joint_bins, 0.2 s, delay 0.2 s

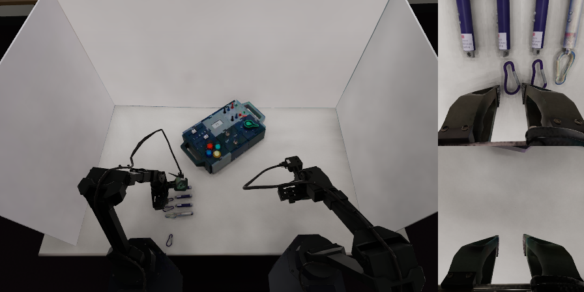R joints 9 -23 55 -1 57 0, 196 -259 154, 0 -1 -100, -17 98 -1, 30. L joints -9 16 47 -1 30 75, 260 245 13, -6 -1 -100, -100 -7 6, 28. Camera -127 5 1078, 51 0 -86, -3 -100 -2

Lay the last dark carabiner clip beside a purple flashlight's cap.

128 128 128 128 128 128 118 127 114 132 127 138 117 108
